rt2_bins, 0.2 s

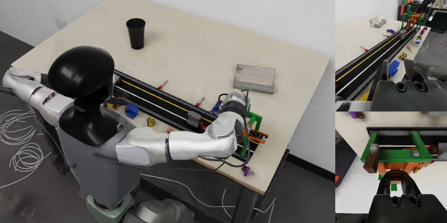R 348 -249 116, 47 1 -88, -3 100 -1, 18. L 248 122 94, 58 -70 -42, -77 -64 1, 33. Camera -354 -464 923, 56 39 -73, 57 -82 0

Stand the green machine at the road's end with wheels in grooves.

0 128 128 128 128 128 128 255 128 128 128 128 128 128 158
